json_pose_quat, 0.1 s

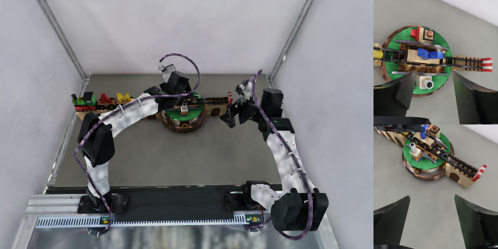R 304 -221 245, 69 60 -41, 65 -76 -4, 84. L 432 -26 206, 82 -16 -55, 9 -92 39, 65. Camera -184 -23 902, 54 -2 -84, -2 -100 2
{"right": {"position": [0.304, -0.221, 0.245], "rotation": [0.201, -0.793, -0.279, -0.503], "gripper": 0.084}, "left": {"position": [0.432, -0.026, 0.206], "rotation": [0.158, 0.870, 0.132, 0.449], "gripper": 0.065}}

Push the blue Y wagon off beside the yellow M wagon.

{"right": {"position": [0.294, -0.216, 0.249], "rotation": [0.219, -0.754, -0.322, -0.530]}, "left": {"position": [0.439, -0.024, 0.215], "rotation": [0.155, 0.856, 0.149, 0.470]}}
